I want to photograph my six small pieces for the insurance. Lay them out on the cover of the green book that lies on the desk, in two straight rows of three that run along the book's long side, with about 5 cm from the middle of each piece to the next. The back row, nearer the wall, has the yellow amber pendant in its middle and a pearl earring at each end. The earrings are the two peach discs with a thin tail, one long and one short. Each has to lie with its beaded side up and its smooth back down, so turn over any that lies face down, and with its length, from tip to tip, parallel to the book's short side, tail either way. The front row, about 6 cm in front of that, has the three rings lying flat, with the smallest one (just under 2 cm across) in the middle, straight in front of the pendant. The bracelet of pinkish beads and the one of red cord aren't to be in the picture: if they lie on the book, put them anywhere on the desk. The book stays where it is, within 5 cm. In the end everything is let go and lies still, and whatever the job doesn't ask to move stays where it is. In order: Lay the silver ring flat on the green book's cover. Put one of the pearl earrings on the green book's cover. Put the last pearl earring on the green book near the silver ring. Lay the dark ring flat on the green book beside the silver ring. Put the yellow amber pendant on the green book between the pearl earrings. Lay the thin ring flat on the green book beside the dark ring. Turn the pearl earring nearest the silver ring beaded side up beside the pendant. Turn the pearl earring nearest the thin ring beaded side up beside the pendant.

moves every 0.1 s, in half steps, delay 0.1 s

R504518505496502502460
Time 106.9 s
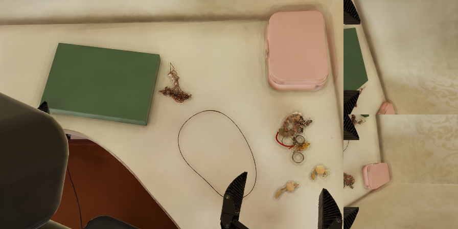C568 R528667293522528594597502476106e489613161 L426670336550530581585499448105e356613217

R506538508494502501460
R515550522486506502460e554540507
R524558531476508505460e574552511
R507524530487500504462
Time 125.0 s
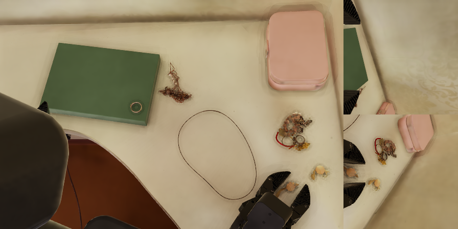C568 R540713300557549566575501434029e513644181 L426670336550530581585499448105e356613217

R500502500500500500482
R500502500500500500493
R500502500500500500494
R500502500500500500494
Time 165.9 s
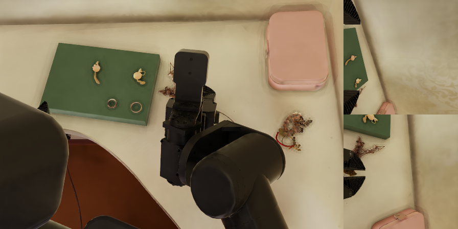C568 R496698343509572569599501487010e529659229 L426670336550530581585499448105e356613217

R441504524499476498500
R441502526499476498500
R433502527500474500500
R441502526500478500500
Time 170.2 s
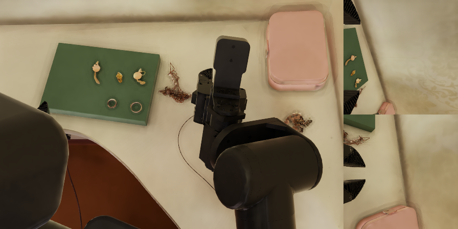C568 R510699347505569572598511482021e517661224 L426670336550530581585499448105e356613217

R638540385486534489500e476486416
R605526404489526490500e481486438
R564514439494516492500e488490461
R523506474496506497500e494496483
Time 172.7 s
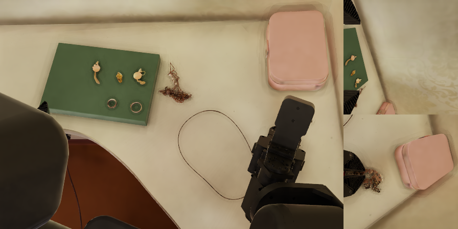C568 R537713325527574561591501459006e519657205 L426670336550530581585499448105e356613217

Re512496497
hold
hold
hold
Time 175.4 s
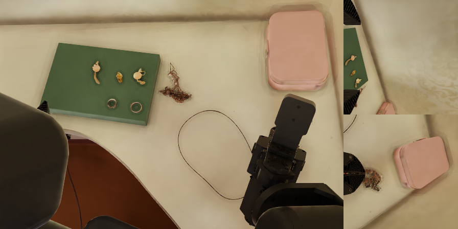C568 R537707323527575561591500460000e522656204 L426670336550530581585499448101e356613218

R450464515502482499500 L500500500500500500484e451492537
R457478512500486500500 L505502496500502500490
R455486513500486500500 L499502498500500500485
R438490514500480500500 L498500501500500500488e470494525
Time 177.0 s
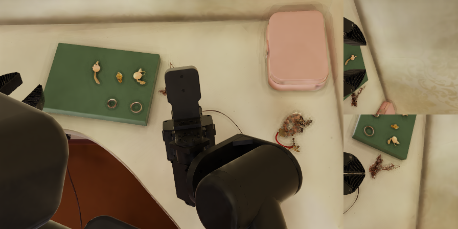C568 R488699334492574566599501511000e526659222 L426670336550530581585498448041e346611225

R459500511502486499500 L500500500500500500490
R442502512501482497500 L500500500500500500490
R425500516500478500500 L500500500500500500493
R456500510500486500500
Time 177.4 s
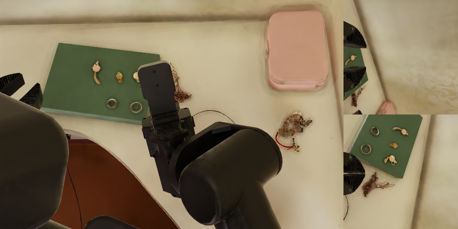C568 R477699336484574565597501523000e527659229 L426670336550530581585499448032e346611226

R460500510499486498500
R442504512499482498500e511494550
R426500517502478499500e511490559
R431504517502476499500
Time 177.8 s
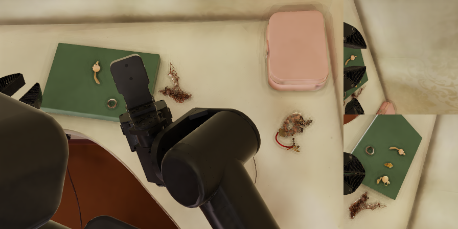C568 R466699339476574563594501535000e527659238 L426670336550530581585499448031e346611226

R431504517500478500500
R431504517499478498500
R428506517501478497500
R430510516502478499500
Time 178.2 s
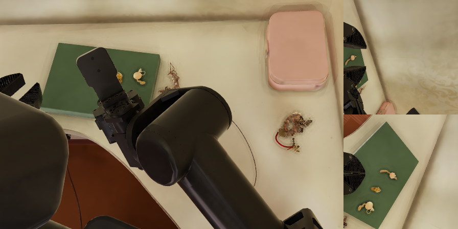C568 R451700342466574558587501550000e526657249 L426670336550530581585499448031e346611226

R434512514500478500500e499480558
R446518512501482497500e499480554
R457522512501486497500
R474518506499490498500
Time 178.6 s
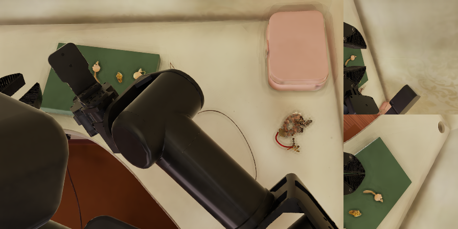C568 R438703345459574553579501561000e525654259 L426670336550530581585499448031e346611226

R493514503
R502514504
R499512498500500500514
R502506499500500500509
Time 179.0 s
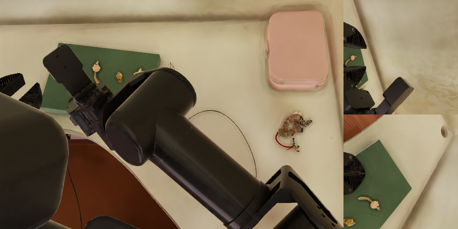C568 R436706345457574551577501564001e524653262 L426670336550530581585499448031e346611226

R502502499500500500506
hold
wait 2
R500490500
R499480498
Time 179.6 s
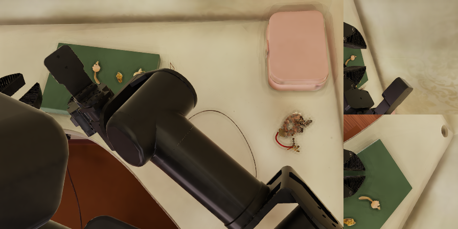C568 R437706345457574551577500563008e524653262 L426670336550530581585499448031e346611226

R497474499
R496476502e509490514
R498480501e510490515
R503482505
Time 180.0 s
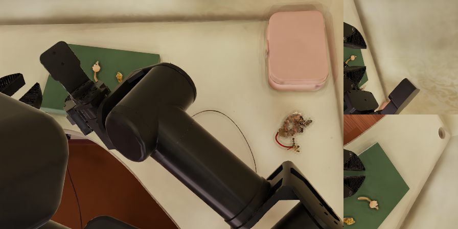C568 R436702345457574551577501563008e525652263 L426670336550530581585499448031e346611226

R501484502
R499482503
R498482501
R498488501
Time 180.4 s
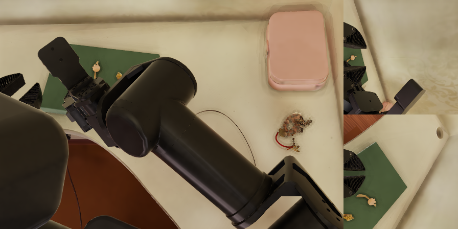C568 R436699345457575551577501563008e525652264 L426670336550530581585499448031e346611226

R499494503e508494507 Le493498508
Re508494507 Le493498508
hold
hold
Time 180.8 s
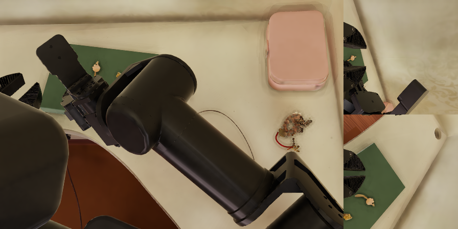C568 R436698345457574551577501564008e526651265 L426670336550530581585499448031e345611226

hold
R497498499501502502500e498502496
R489492501502504508500e496508487
R480484501501508517500e490516474
R475474503500512524500e484524461
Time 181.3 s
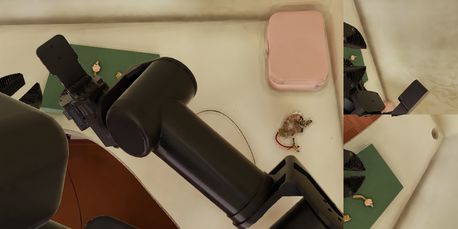C568 R435697346455572553579503562008e525652263 L426670336550530581585499448031e345611226

R475466503501516530500e478528449
R480458509502520537500e473532433
R493456512503526539500e467532422
R512454516504532540500e462530412
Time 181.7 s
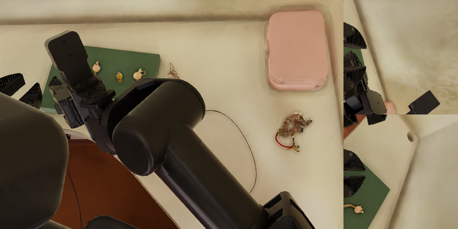C568 R431689348448560561583520552008e521658252 L426670336550530581585499448031e345611227

R534456515504534540500e459526400
R564464514505540538500e456518388
R593472509507544534500e454510380
R618486497507546528500e451498375
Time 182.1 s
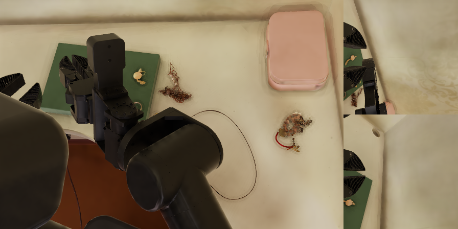C568 R441680352452542577586541531008e513662231 L426670336550530581585499448031e345611227

R642500481506548522500e450486373
R659508462506550513500e451472370
R668516440504548505500e452458372
R670516419505544496500e454446376
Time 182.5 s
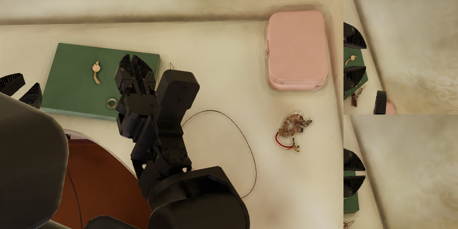C568 R471678348476531592586551505008e503658206 L426670336550530581585499448031e345611227

R666516401503540488500e457434381
R654508387500536482500e460424388
R639498378498530477500e463414398
R618488380498522472500e468410409
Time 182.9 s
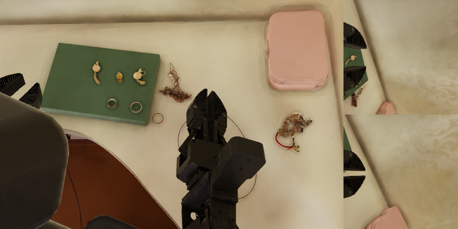C568 R504679328505528596589541483008e495645183 L426670336550530581585499448031e345611227

R598482385496514469500e474408422
R575476393494508469500e479408433
R559470405493504470500e482412444
R542470420492500473500e486420456
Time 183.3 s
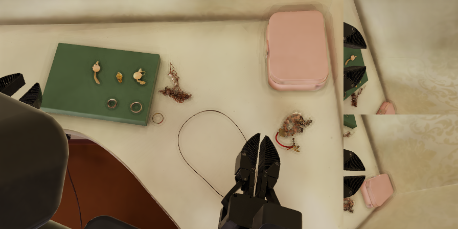C568 R522674307520527594594521474008e490628168 L426670336550530581585499448031e345611227

R527470436494498478500e489430468
R517474452494496483500e492442475
R510482466496496487500e495458485
R507488481498498492500e498474490
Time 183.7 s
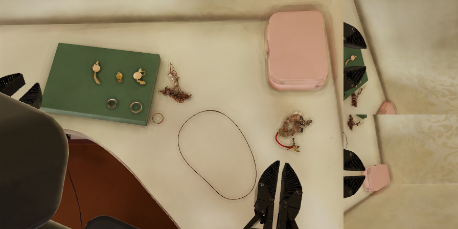C568 R527668295522527594597505476008e488615162 L426670336550530581585499448031e345611227

R503496492e498488496
R501496497
hold
hold
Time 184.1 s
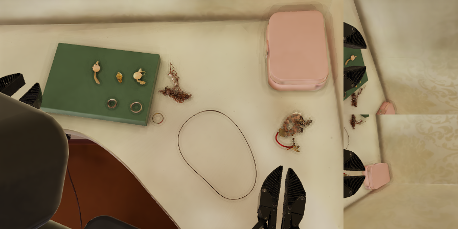C568 R528667293522528594597503476008e488612161 L426670336550530581585499448031e345611227

hold
L507514501495504503505
L513528500492508506505
L528528502489514510500
L537528502484520512500
L542518504483524515500
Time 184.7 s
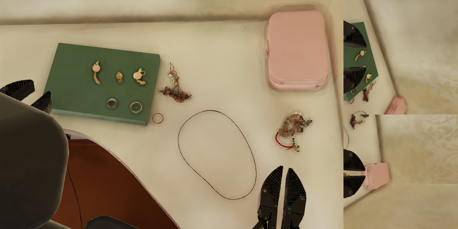C568 R528667293522528594597503476008e488612161 L429677335554540574581498442034e343614232

L543516506482524518500
L545510507483526519500
L546508509485526520500
L546506513487526519500
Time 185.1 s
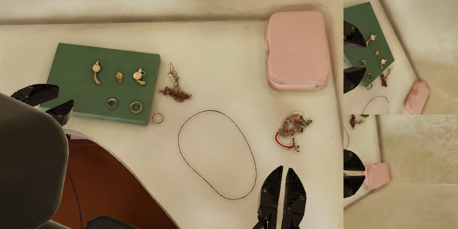C568 R528667293522527594597503476008e488612161 L438683334559559555570498428035e339623247

L546504513487524519500
L547504515491524522500e539584637
L550504516491526522500e559580647
L546506518491526522500
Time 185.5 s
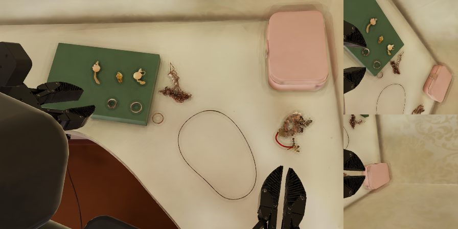C568 R528667293522527594597503476008e488612161 L446687333556575536556498417035e345639271

L549504519492524521500
L552506515492524521500
L549510514492526524500e555466671
L540518514491526528500e560450658
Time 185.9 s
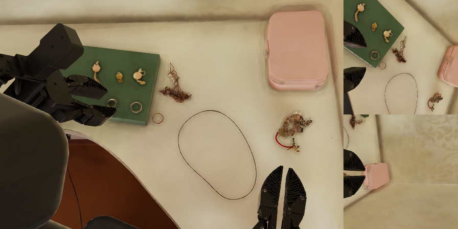C568 R528667293522527594597503476008e488612161 L455690333548586520540499409035e361647299

L540520514494526529500
L542522509494526529500
L545520505495526527500
L543522506498526528500
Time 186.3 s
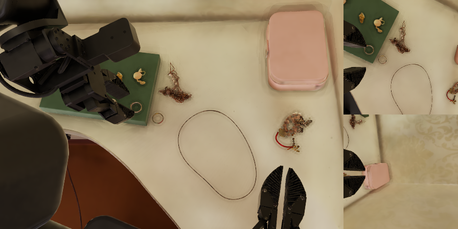C568 R528667293522527594597503476008e488612161 L463695334531595506524499403035e377638326

L543524506499526529500
L541528507499528531500e613424566
L537530509500526529500e614424550
L523516511504516518500
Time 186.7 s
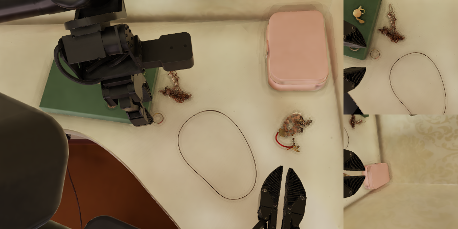C568 R528667293522527594597503476008e488612161 L472701334511599499505498400035e397627339

L513518509503510512500
L512526503501508511500
L513524498500508509500e539480503
L510520502501506506500e532474507
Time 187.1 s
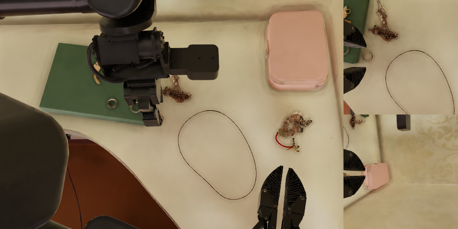C568 R528667293522527594597503476008e488612161 L475706335502600499498499400035e409621342

L507512505503506505500
L504510503
L502510499
L502512499e502476510
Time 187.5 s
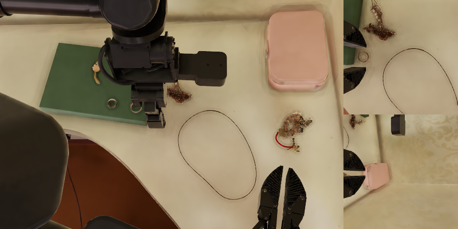C568 R528667293522527594597503476008e488612161 L476709336499600500495500400035e413618342

L503514496e505468511
L498512505
L500508500
hold
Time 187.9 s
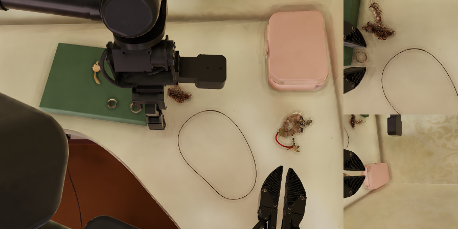C568 R528667293522527594597503476008e488612161 L476712336499600500495500400035e414614344

L504498498e503484505
L504498498e503484505
L501498502
L501500497
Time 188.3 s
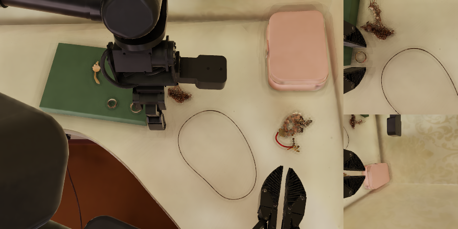C568 R528667293522527594597503476008e488612161 L476712336499600500495500400035e415613344

hold
hold
hold
hold
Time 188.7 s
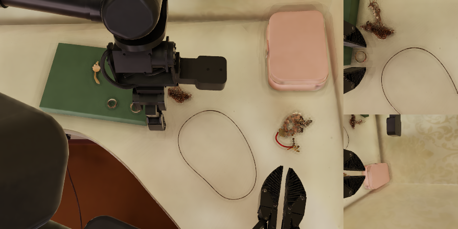C568 R528667293522527594597503476008e488612161 L476712335499600500495500400035e415613344

hold
hold
L500504500
L500510500
L498514501
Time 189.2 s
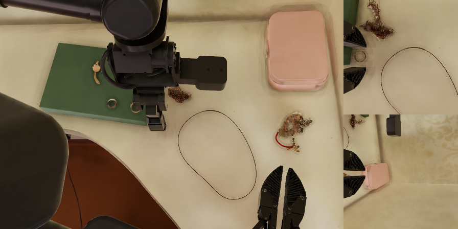C568 R528667293522527594597503476008e488612161 L476712335499600500495500400035e415613344

L497516499e503484505
L497514499e505480506
L495510507
L497510504
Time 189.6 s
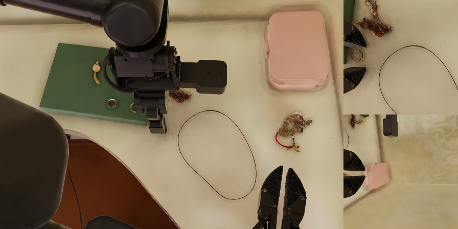C568 R528667293522527594597503476008e488612161 L476715335499600500494500400035e416611344

L499510503
L498510501
L498510501e504492503
L500510500e504490503
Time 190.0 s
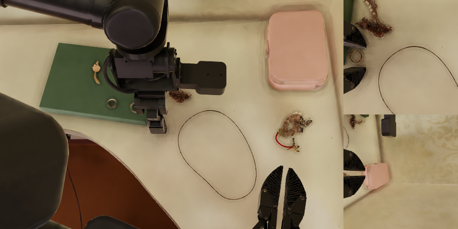C568 R528667293522527594597503476008e488612161 L476716335499600500494500400035e416612344

L500500500
hold
hold
hold
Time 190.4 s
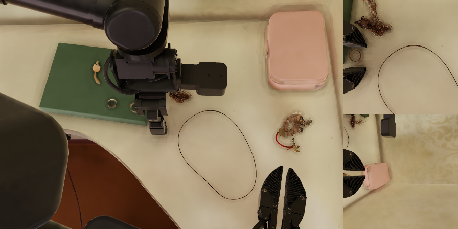C568 R528667293522527594597503476008e488612161 L476716335499600500495500400035e417610344

L501502502500500500478
L501502502500500500478
L499502498500500500483
L497500499500500500493
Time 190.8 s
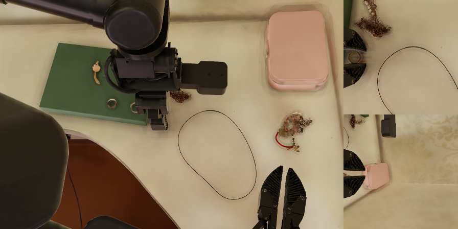C568 R528667293522527594597503476008e488612161 L477716335499600500495500400021e417610344

L497500499500500500493
L498500501500500500493
L498482501
L498464501
